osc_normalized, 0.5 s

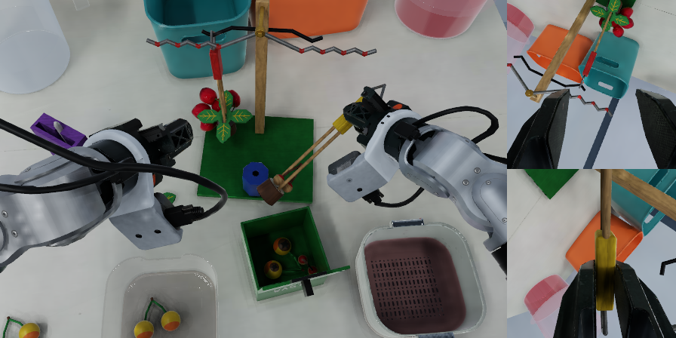R 389 -187 205, 75 27 -61, 32 65 69, 12. L 330 40 281, 67 -30 -67, 1 92 -40, 50. Camera 80 -32 682, 45 -4 -89, -9 -100 0

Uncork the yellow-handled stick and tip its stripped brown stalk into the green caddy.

[-0.017, 0.033, 0.015, 0.497, 0.260, 0.029, 1.00, -0.122, -0.057, 0.089, -0.093, 0.206, 0.013, -0.24]
